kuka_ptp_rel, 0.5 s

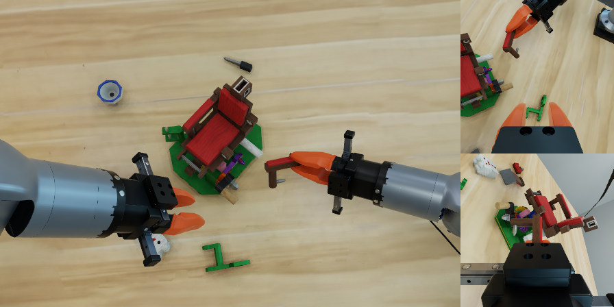R joints 24 105 -19 -59 35 -74, 307 -116 141, 42 82 -38, 63 3 77, 14. L joints -45 98 -93 55 -23 15, 222 42 265, 2 -61 -79, -92 -31 21, 23. Camera 138 1 756, 30 -2 -95, -8 -100 0

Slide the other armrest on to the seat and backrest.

R: PTP_REL {A1 5.12, A2 -3.54, A3 0.76, A4 -0.82, A5 -4.51, A6 -2.25}
R: GRIP(0.0)
L: GRIP(24.0)
